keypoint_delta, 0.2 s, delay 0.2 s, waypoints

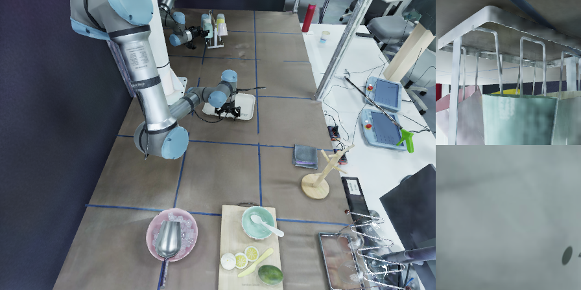R 56 996 898, 0 100 1, 98 0 -20, 87. L -98 862 1673, 63 15 76, -77 2 63, 87. Camera 1006, 0 82 58, 100 0 0

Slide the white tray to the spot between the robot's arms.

R506501521504500501494500499 L506518505496501504503500498
